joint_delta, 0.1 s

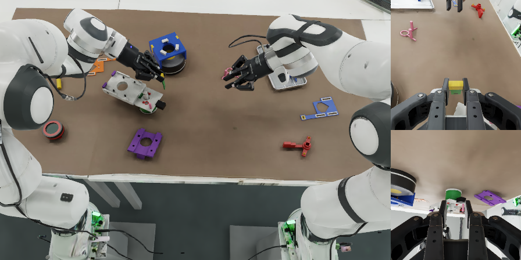R joints -3 0 18 -134 64 124 52, 455 -106 138, -7 76 -65, -98 -16 -8, 30. L joints -9 6 -5 -127 -60 112 114, 471 135 138, -19 -79 -59, -98 8 20, 23. Camera -181 9 1031, 44 0 -90, 3 -100 2

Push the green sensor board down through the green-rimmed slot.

R488411487454415487529501 L517465511509566447543477
